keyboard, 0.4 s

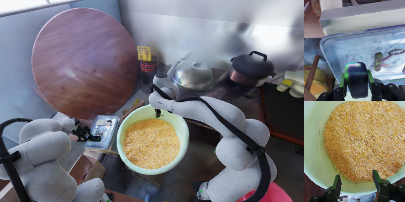R 13 757 590, -8 100 -1, 7 0 -100, 68. L -556 984 513, 38 92 0, 11 -4 99, 45. Camera 1517, -2 73 69, 100 3 0

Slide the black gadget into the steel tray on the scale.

R> x1 L> a1 f7 s1 x40
